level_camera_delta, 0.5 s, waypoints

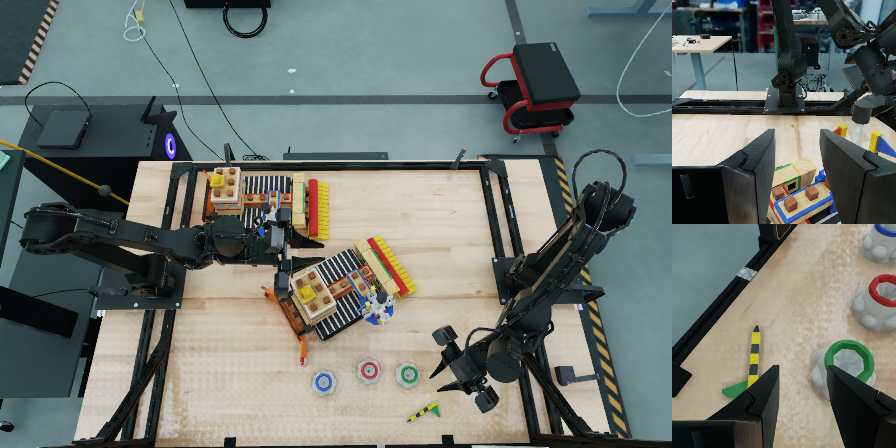R 226 926 67, -66 65 -37, -48 1 88, 26. L -32 765 303, 99 15 3, 3 0 -100, 25. Camera 1016, 0 90 43, 100 0 0

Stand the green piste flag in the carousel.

R532538468498499505501 L500500500500500500501
